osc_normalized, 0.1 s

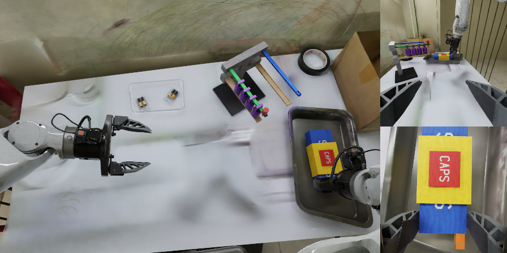R 190 -427 39, 24 -1 -97, -5 -100 -1, 64. L 320 63 157, -12 -97 -21, -99 12 0, 78. Camera 102 -4 864, 34 -6 -94, -12 -99 2

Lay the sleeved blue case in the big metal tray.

[0.001, -0.002, -0.014, 0.000, 0.000, 0.000, 0.40, 0.000, 0.000, 0.000, 0.000, 0.000, 0.000, -1.00]
